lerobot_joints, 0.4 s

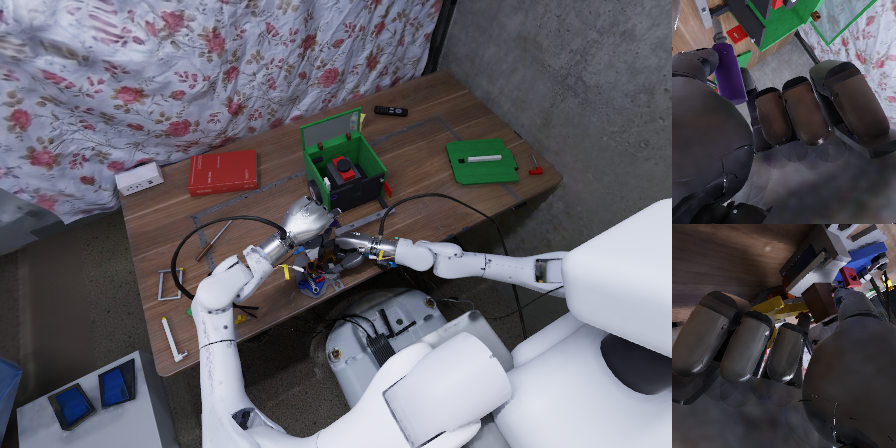R joints -55 -22 -50 -103 -31 -10 1, 402 190 45, -6 71 -70, -100 -8 1, 33, tips -64 -140 232, -63 -183 231, -25 -142 141, -5 -144 132, 11 -151 128. L joints 61 62 -2 -104 59 -57 29, 424 156 228, 35 -45 -82, 52 -63 57, 20, tips -68 149 214, -69 181 219, -35 149 126, -22 154 116, -3 163 109. Camera 30 341 963, 46 -23 -86, -45 -89 0
{"right_j1.pos": -54.9, "right_j2.pos": -21.8, "right_j3.pos": -50.0, "right_j4.pos": -103.1, "right_j5.pos": -30.6, "right_j6.pos": -10.1, "right_j7.pos": 0.6, "right_grip.pos": 35, "right_thumb_x.pos": -64.4, "right_thumb_y.pos": -140.1, "right_thumb_z.pos": 232.2, "right_index_x.pos": -63.2, "right_index_y.pos": -183.5, "right_index_z.pos": 230.9, "right_middle_x.pos": -25.0, "right_middle_y.pos": -142.1, "right_middle_z.pos": 141.5, "right_ring_x.pos": -5.2, "right_ring_y.pos": -143.6, "right_ring_z.pos": 131.6, "right_little_x.pos": 11.1, "right_little_y.pos": -150.9, "right_little_z.pos": 128.0, "left_j1.pos": 61.3, "left_j2.pos": 62.3, "left_j3.pos": -2.4, "left_j4.pos": -103.8, "left_j5.pos": 59.5, "left_j6.pos": -57.4, "left_j7.pos": 28.6, "left_grip.pos": 21, "left_thumb_x.pos": -68.0, "left_thumb_y.pos": 149.0, "left_thumb_z.pos": 214.3, "left_index_x.pos": -69.5, "left_index_y.pos": 181.4, "left_index_z.pos": 218.6, "left_middle_x.pos": -34.9, "left_middle_y.pos": 149.4, "left_middle_z.pos": 125.5, "left_ring_x.pos": -21.6, "left_ring_y.pos": 153.7, "left_ring_z.pos": 116.2, "left_little_x.pos": -2.6, "left_little_y.pos": 162.6, "left_little_z.pos": 108.5}

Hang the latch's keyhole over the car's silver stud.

{"right_j1.pos": -54.9, "right_j2.pos": -21.8, "right_j3.pos": -50.1, "right_j4.pos": -103.0, "right_j5.pos": -30.6, "right_j6.pos": -10.0, "right_j7.pos": 0.5, "right_grip.pos": 0, "right_thumb_x.pos": -59.3, "right_thumb_y.pos": -148.7, "right_thumb_z.pos": 229.5, "right_index_x.pos": -59.7, "right_index_y.pos": -174.6, "right_index_z.pos": 228.1, "right_middle_x.pos": -25.0, "right_middle_y.pos": -142.1, "right_middle_z.pos": 141.5, "right_ring_x.pos": -5.2, "right_ring_y.pos": -143.6, "right_ring_z.pos": 131.6, "right_little_x.pos": 11.0, "right_little_y.pos": -151.0, "right_little_z.pos": 127.9, "left_j1.pos": 61.3, "left_j2.pos": 62.3, "left_j3.pos": -2.4, "left_j4.pos": -103.8, "left_j5.pos": 59.5, "left_j6.pos": -57.4, "left_j7.pos": 28.6, "left_grip.pos": 0, "left_thumb_x.pos": -68.1, "left_thumb_y.pos": 148.9, "left_thumb_z.pos": 214.4, "left_index_x.pos": -69.5, "left_index_y.pos": 181.5, "left_index_z.pos": 218.6, "left_middle_x.pos": -34.9, "left_middle_y.pos": 149.4, "left_middle_z.pos": 125.5, "left_ring_x.pos": -21.6, "left_ring_y.pos": 153.7, "left_ring_z.pos": 116.2, "left_little_x.pos": -2.6, "left_little_y.pos": 162.6, "left_little_z.pos": 108.5}
